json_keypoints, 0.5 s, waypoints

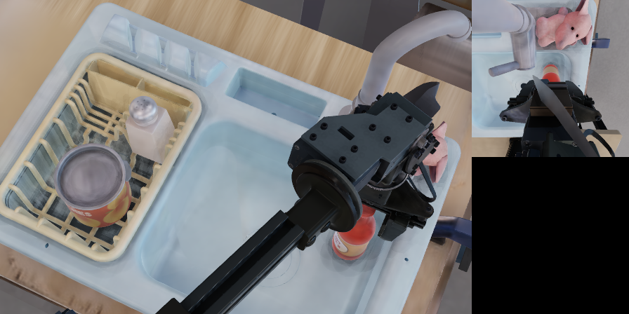R 342 -107 88, -2 -1 -100, 3 -100 1, 40. Camera 97 -110 708, 36 18 -92, 45 -89 0
{"arm": {"points": [344.9, -105.5, 208.4, 341.5, -76.9, 88.1, 343.2, -136.6, 88.7]}}

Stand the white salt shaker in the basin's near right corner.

{"arm": {"points": [341.5, -82.5, 263.3, 338.8, -53.7, 143.0, 340.3, -114.2, 143.7]}}
